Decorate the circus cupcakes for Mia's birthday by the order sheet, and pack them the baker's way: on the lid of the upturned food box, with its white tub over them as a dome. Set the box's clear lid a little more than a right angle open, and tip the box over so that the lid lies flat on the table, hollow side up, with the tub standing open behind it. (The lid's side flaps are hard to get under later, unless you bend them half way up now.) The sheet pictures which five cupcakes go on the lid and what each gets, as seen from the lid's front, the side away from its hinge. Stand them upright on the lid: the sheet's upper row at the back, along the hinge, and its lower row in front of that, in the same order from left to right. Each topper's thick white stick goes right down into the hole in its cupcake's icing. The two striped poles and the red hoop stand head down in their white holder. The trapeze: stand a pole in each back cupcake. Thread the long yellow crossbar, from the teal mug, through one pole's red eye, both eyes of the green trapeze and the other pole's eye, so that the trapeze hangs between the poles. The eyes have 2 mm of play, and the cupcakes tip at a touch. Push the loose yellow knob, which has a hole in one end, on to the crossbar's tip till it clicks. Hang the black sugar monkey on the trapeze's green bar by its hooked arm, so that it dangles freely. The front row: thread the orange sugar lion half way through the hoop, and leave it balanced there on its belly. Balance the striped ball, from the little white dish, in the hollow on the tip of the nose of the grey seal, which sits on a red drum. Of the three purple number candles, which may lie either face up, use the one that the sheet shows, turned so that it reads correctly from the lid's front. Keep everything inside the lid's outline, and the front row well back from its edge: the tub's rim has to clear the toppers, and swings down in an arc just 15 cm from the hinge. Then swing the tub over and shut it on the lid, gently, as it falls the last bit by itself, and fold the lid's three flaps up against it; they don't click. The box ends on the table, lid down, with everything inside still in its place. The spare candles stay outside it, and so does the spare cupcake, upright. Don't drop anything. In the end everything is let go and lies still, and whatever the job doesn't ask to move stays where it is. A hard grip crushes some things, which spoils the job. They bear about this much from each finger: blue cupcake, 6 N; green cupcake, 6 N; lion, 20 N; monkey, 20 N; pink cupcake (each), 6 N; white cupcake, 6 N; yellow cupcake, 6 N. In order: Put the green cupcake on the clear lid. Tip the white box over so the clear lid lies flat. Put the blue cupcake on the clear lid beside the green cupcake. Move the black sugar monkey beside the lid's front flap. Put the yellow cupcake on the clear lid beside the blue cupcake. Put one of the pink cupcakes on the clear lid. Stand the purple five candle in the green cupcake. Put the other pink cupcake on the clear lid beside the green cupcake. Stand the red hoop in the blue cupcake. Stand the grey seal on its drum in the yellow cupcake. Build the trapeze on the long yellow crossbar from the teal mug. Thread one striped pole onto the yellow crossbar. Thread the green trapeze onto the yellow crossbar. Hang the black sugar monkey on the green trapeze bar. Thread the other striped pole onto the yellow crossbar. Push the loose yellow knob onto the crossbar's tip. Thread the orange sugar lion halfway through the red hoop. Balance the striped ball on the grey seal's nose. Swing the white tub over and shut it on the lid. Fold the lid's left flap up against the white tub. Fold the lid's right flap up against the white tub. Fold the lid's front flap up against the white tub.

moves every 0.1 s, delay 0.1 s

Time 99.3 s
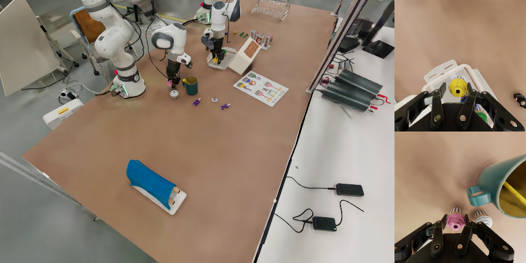C554 R452711488477596487552500415053e397553496 L527713550501600499449502586061e534583654

R533436524502490498500 L519431521
R539441529504482498500 L527429531503500502500
R535456529506479499500 L531439538503500503500
R529469527507479500500 L531451542503500504500
R525478524507481501500 L528461542503499504500
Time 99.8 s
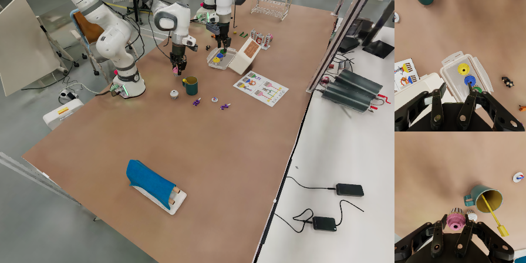C554 R464691494484597482564497423053e380554500 L537690552504600497446504584061e535573663

R517486518506486502500 L515475535504500504500
R519488518505486503500 L515479535503501503500
R522488520505485503500 L516479535503501503500
R527488522505482503500 L522477538503500504500
R522491519504486503500 L517480533503500504500
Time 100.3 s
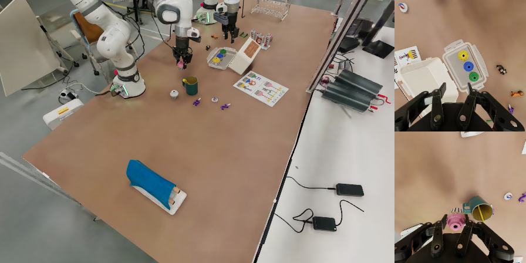C554 R471686500489598483577498436053e380554499 L548681560504600498443504582061e536566672

R524493519503485503500 L521481534502500504500
R526495519503484504500 L522482535502501503500
R530494521502482503500 L526482538502500503500
R525497518502485504500 L519485533502501503500
R527498519502485504500 L521487534502501503500
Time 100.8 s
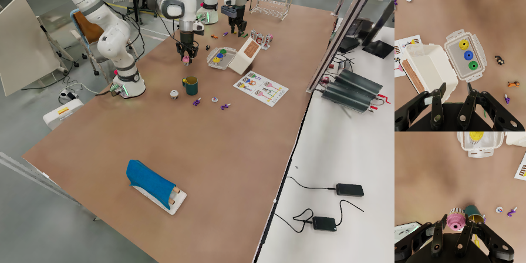C554 R479682506493598484587498451053e383553499 L559675568503600498440503580061e537562680

R529499520502483504500 L522488536502501504500
R533498522502481503500 L527489539502500504500
R528500519501485503500 L521490533502500504500
R529501520501485503500 L522491534502500503500
R531503521501484503500 L522492534502501503500
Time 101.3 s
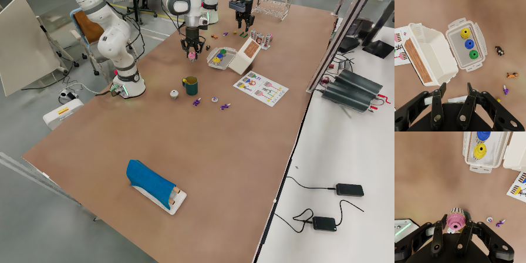C554 R488679511496599483594498467053e390553498 L571672577503600498438503578061e537559685

R535503524501482502500 L526493537502500503500
R530504520501485502500 L519494531502501504500
R532506521501485502500 L521496532501501504506
R534507522501483502500 L522497533501501504506
R538508524501481502500 L526498536501500504500
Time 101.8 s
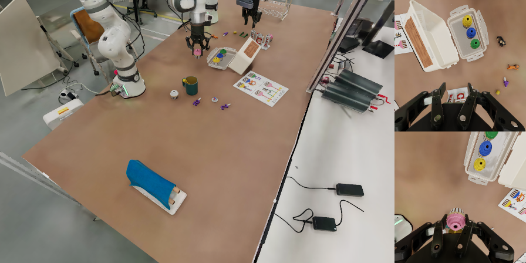C554 R496678517499598482599498483053e397553498 L583670585503600499436503577064e538558689

R532509521501485502500 L519498530501501504500
R533511522501485502500 L520499529501501503500
R535512522501483501500 L521501529500500503500
R538513525501481501500 L526503532500500503500
R532512521501485501500 L520503527500501503500
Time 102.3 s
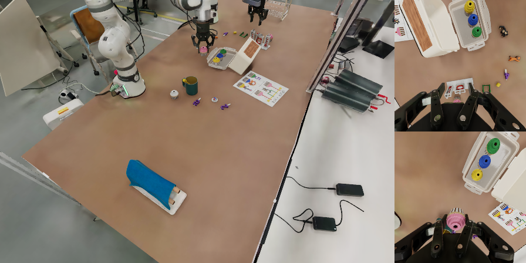C554 R505678523503598481600498502053e406554497 L595671594503600501434502575067e539557692

R533514522501485502500 L522505526499501503500
R534515522501484501500 L522507525499501503500
R538516524500482501500 L526509527498500503500
R531516520501485501500 L520508522498500503500
R531518521500485502500 L521511522498500503500
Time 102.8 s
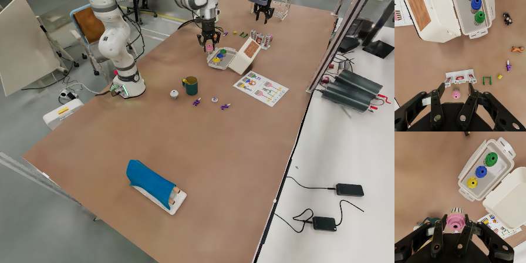C554 R514679529507598481598497520053e414556497 L606673604503600502431501573067e541557694

R532520521500483501500 L523515521498500503500
R535521522500482501500 L527518523498500503500
R529520519500485501500 L520516517498501503500
R529522519500485502500 L521520517499501503500
R529523519499484502500 L522523517499500503500
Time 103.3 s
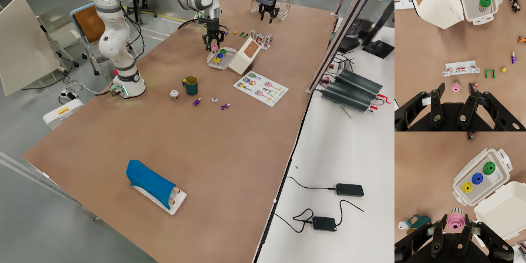C554 R522681534510597480593497536053e423559497 L617677613503600501429501570067e545558694

R532525521499482501500 L525527519498500503500
R527523518500486501500 L520523515498500503500
R526525518500485501500 L520526515498500503500
R526527517499484501500 L520529514498500503500
R527528517498482501500 L521532513498501503500
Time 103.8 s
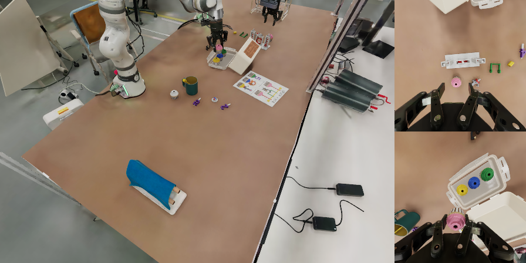C554 R529684538514597480586498552053e430562498 L626685620502600502427501568067e550560693

R523526516499485502500 L517528510498501503500
R522530515500489502500 L514527508498502503500
R521531514500493502500 L511524504498502502500
R521532513500495501500 L509521502498502502500
R519531512500496501500 L508519501498502502500
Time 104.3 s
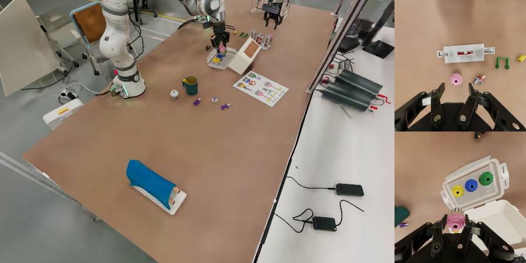C554 R535689542517597480578500562053e436566498 L632695625502600501426501567067e555563691

R518530510501497501500 L507517501499502502500
R516527508 L507514501499502502500
R515526507500498501500 L506512500499503502500
R514525506 L506511500499503502500
R513524506 L506511501498503502500
